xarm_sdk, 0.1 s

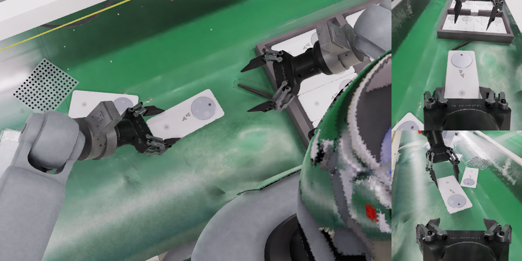R 332 -128 128, 22 73 -64, 96 -29 0, 89. L 342 43 86, 6 -72 -70, -100 -9 0, 71. Camera 30 125 1012, 28 -13 -95, -41 -91 0
right.set_servo_cartesian([332.3, -128.1, 127.5, -179.8, -50.1, 72.8])
right.set_gripper_position(746)
left.set_servo_cartesian([342.0, 43.3, 85.9, -180.0, -45.9, -85.0])
left.set_gripper_position(594)

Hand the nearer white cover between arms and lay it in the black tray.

right.set_servo_cartesian([341.8, -88.5, 118.7, -179.9, -50.1, 79.8])
right.set_gripper_position(741)
left.set_servo_cartesian([352.7, 32.6, 90.5, -180.0, -46.0, -92.3])
left.set_gripper_position(504)
